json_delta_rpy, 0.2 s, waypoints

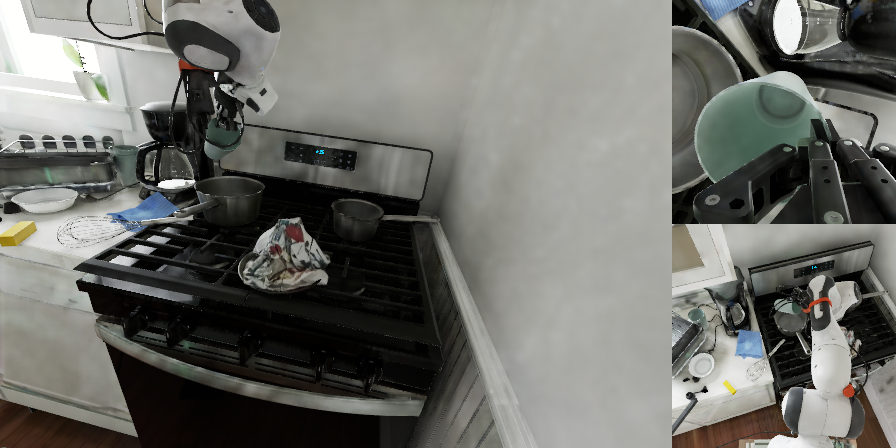R 681 28 308, 34 71 -62, 30 54 79, 4. Camera 132 -582 412, 83 36 -43, 45 -89 12

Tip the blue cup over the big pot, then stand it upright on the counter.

{"arm": {"position": {"x": -8.9, "y": -16.2, "z": -6.2}, "rotation": {"roll": 10.4, "pitch": -6.4, "yaw": -3.1}, "grip": 0.00}}
